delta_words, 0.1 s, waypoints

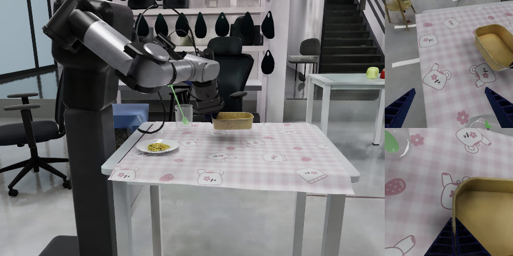R 77 350 1376, 14 79 60, 98 -21 5, 4. L 43 245 1591, 77 57 -29, -33 -3 -94, 103. Camera 418, 0 27 96, 100 1 0

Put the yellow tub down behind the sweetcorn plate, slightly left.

R left 70 down 10 near 70 ccw 11 close 2
